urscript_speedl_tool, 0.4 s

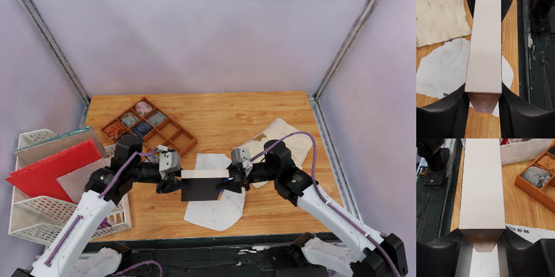R 48 730 288, -97 22 -6, -6 2 100, 26. L -53 700 282, 94 32 7, 9 -2 -100, 26. Camera 979, 1 85 52, 100 -2 0

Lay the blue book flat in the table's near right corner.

speedl(in_tool([-0.008, -0.001, 0.000, 0.00, -0.02, 0.02]), a=5) # right
rq_move(255) # right
speedl(in_tool([0.005, 0.000, -0.002, -0.01, 0.00, 0.02]), a=5) # left
rq_move(132) # left
